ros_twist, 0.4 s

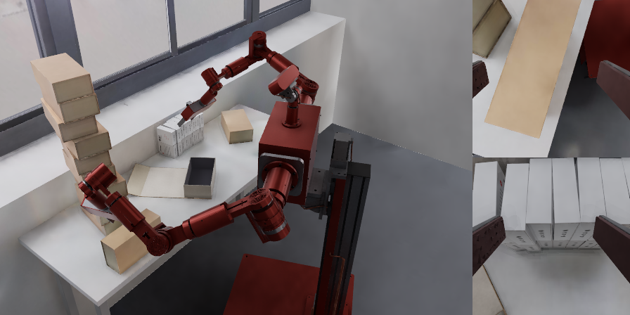R 608 -418 182, 60 -23 -76, -37 -93 -1, 76. L 564 321 189, -4 -49 -87, -100 10 0, 94. Base. Head -12 41. Camera -119 1393 1293, 21 -80 -56, -97 -26 0

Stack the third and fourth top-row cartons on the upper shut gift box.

right_twist: {linear: {x: -0.018, y: -0.001, z: -0.080}, angular: {x: -0.01, y: 0.01, z: -0.02}}
right_gripper: {position: 0.073}
left_twist: {linear: {x: 0.000, y: 0.000, z: 0.000}, angular: {x: 0.00, y: 0.00, z: 0.00}}
left_gripper: {position: 0.094}
cmd_vel: {linear: {x: 0.000, y: 0.000}, angular: {z: 0.000}}
head: {pan: 0.00, tilt: 0.00}
